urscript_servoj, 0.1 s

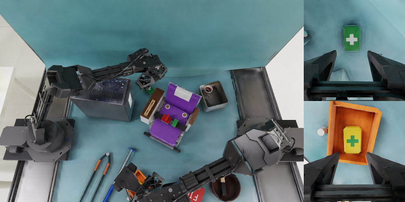R joints 25 42 -30 -8 74 62, -210 46 77, 10 15 -98, 80 -60 -1, 45. L joints 27 38 -22 9 78 -104, 264 29 77, 14 11 -98, 65 -76 0, 53. Camera -189 14 860, 42 1 -91, 1 -100 0
servoj([0.4427, 0.7249, -0.5154, -0.1472, 1.2836, 1.0835]) # right
rq_move(99) # right
servoj([0.4761, 0.6605, -0.3887, 0.1603, 1.3533, -1.8200]) # left
rq_move(71) # left

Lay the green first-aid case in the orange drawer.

servoj([0.4419, 0.7213, -0.5121, -0.1497, 1.2747, 1.0857]) # right
rq_move(97) # right
rq_move(66) # left
